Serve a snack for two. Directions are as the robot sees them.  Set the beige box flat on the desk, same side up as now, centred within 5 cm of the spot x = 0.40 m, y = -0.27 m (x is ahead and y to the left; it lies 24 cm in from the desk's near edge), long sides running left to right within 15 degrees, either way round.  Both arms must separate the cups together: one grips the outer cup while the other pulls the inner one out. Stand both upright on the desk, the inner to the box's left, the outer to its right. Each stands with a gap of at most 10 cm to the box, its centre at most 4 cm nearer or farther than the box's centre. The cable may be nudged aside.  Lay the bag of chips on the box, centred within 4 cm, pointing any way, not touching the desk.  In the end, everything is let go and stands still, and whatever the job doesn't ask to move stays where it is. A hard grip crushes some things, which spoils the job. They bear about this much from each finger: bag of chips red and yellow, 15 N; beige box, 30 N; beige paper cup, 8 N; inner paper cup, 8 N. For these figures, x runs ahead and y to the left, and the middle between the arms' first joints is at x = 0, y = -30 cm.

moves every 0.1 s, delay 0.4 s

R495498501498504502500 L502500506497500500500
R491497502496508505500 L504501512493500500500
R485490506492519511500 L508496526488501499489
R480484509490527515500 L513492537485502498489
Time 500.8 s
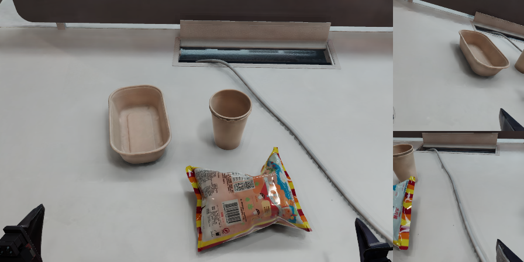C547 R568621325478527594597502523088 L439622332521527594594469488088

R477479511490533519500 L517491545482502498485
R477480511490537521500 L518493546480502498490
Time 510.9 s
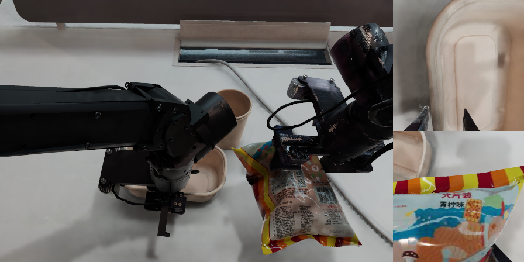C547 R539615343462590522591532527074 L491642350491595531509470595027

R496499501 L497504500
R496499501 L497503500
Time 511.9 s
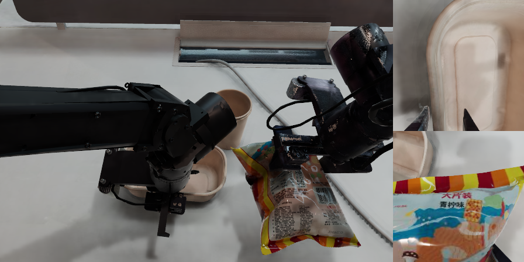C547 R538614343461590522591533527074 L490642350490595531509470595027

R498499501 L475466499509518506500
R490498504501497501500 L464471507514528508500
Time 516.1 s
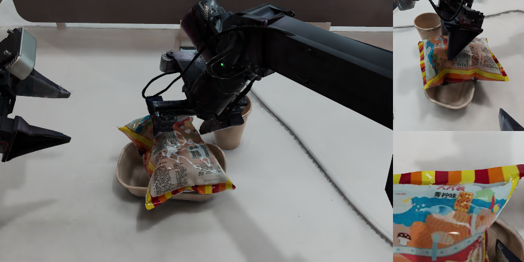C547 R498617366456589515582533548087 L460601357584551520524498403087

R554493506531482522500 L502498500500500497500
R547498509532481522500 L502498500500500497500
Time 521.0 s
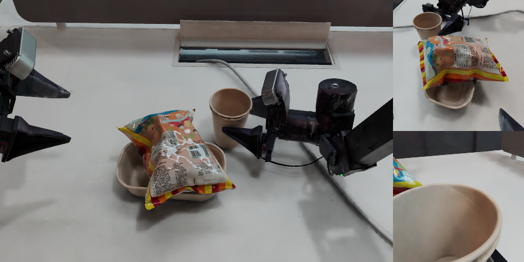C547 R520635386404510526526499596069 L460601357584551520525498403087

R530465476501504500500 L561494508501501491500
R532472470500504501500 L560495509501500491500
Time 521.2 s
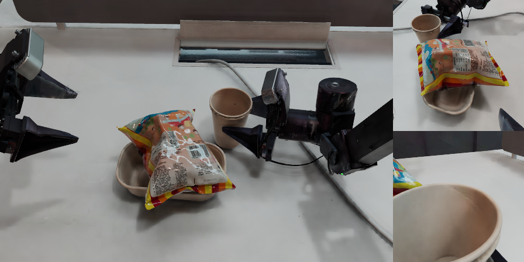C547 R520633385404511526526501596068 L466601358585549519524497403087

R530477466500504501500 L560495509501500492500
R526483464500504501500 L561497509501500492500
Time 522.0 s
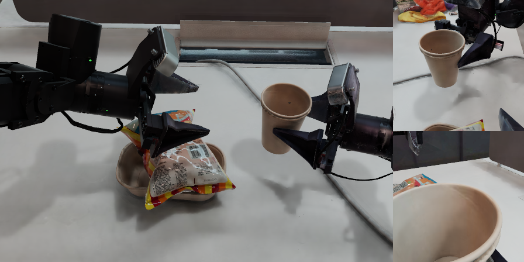C547 R540614365408510538538499592068 L512600361593534516518496402087

L506497503
R500500498 L501498502
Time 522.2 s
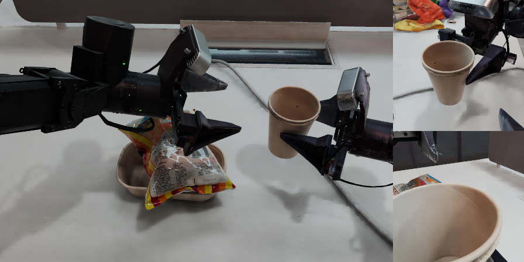C547 R541613362409510539539499592068 L522600362594530515517496402087

R499500498
R499500498
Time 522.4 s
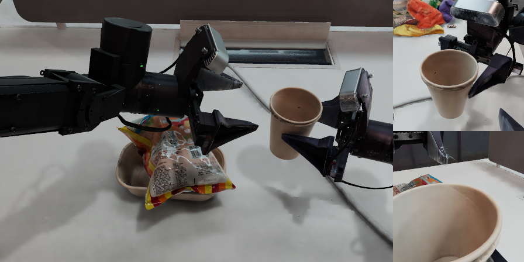C547 R541613362409510539539499592068 L524600363594529516518496402087

hold
hold
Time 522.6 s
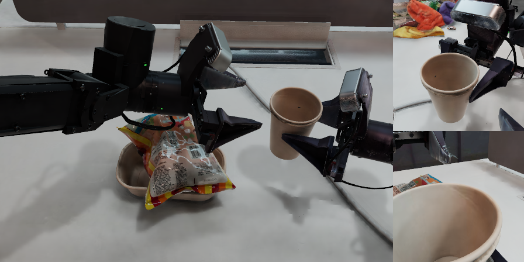C547 R541613362409510539539499592068 L525599363595529516518496402087

hold
hold
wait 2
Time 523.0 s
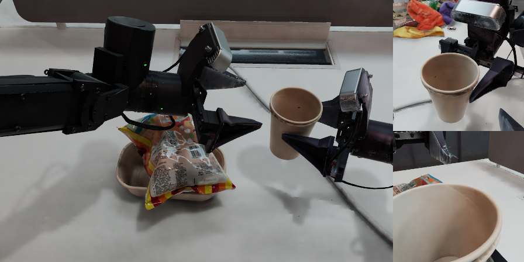C547 R541613362408510539539499592068 L525600363595528516518496402087

hold
hold
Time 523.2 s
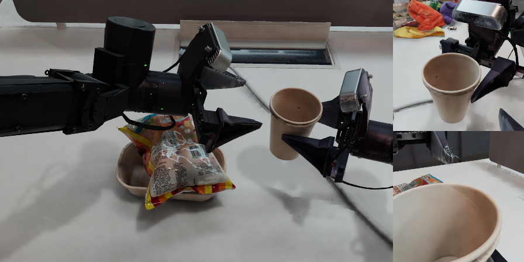C547 R541613362408510539539499592068 L525600363595528516518497402087

hold
L505500500
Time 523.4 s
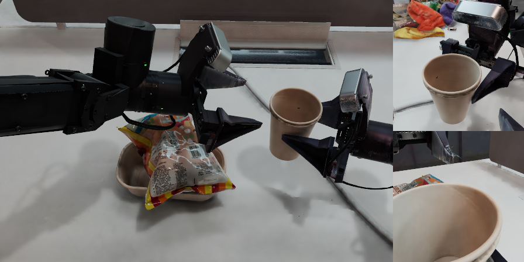C547 R541613362408510538538500592068 L525599363595528516517497402087

L510500501
L520500501
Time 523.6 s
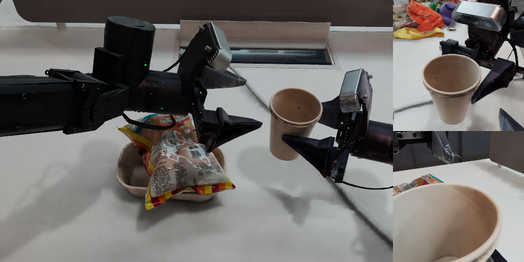C547 R541613362408510538538500592068 L525599363595528516517497402087

L526501502
L527503503
L526505504
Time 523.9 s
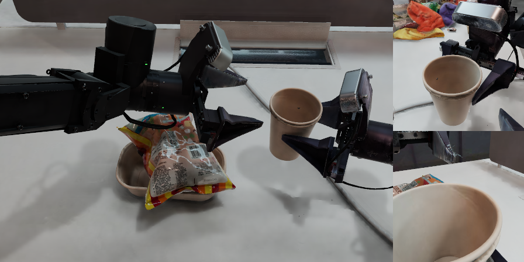C547 R541613362408510538538500592068 L526599363595528515517497401087

L523506505
L522506504
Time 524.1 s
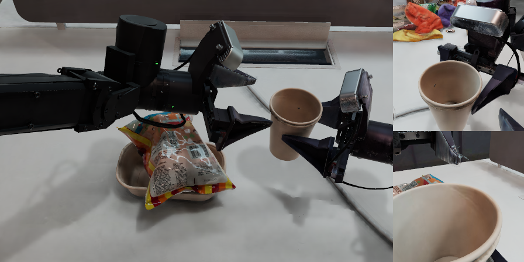C547 R541613362408510538538500592068 L532599364595527515516497401087

L516504504501498500496
L511503503
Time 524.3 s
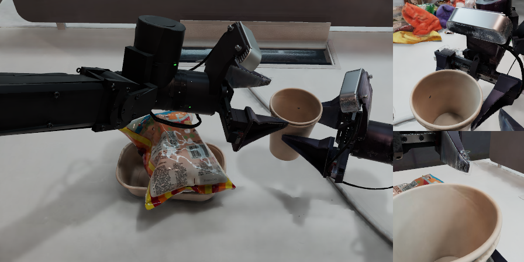C547 R541613362408510538538500592068 L535600364595528514516497401087

L505501502
L502500501
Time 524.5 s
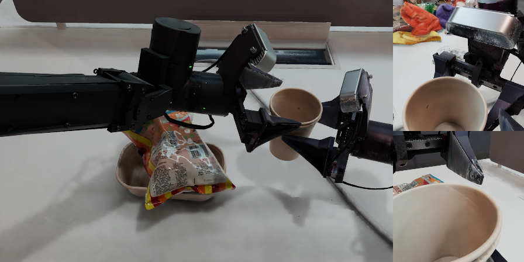C547 R541613362408510538538500592068 L541602365595528515516497401087

hold
hold
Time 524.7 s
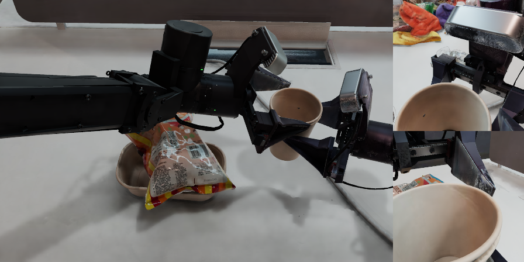C547 R541613362408510538538500592068 L543602365595528515516497401085

L501498501500499501495
L501497501500500501495
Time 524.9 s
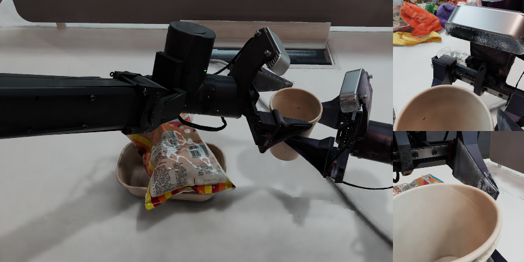C547 R541613362408510538538500592068 L543603365595528515517497401084

L500499500500500500495
L499502499499500500495
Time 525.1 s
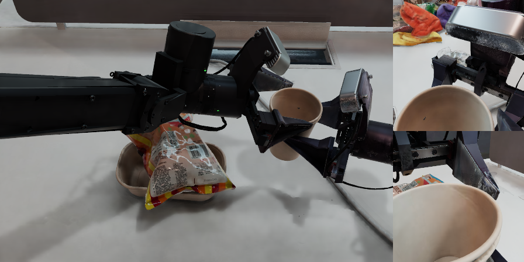C547 R541613362408510538538499592068 L544602365595528516517497402084

L499502499
L499502500
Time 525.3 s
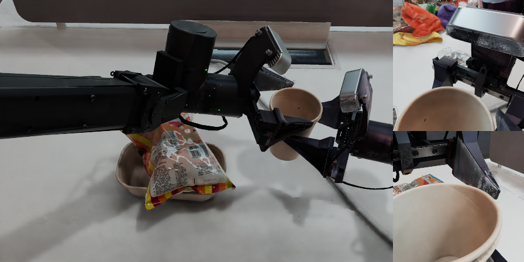C547 R541613362408510538538499592068 L544602366595528516517497402081

L499502500
L499502499
